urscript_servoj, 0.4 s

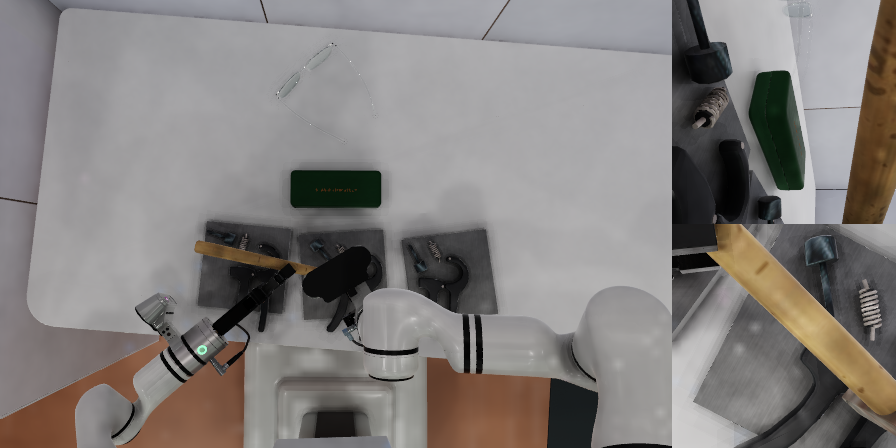R joints 59 107 -153 -89 55 76 59, 212 -58 34, 0 0 -100, 49 -87 0, 0. L joints 14 -120 104 50 50 64 233, 274 74 93, 62 -76 -19, 10 -16 98, 23. Camera 303 -5 868, 6 0 -100, -2 -100 0
servoj([1.0373, 1.8724, -2.6758, -1.5605, 0.9599, 1.3328, 1.0343]) # right
rq_move(255) # right
servoj([0.2512, -2.0962, 1.8153, 0.8691, 0.8738, 1.1257, 4.0624]) # left
rq_move(160) # left

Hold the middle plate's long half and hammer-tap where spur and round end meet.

servoj([0.3444, -2.0116, 1.9425, 1.1279, 0.8452, 0.9894, 3.9537]) # left
rq_move(255) # left
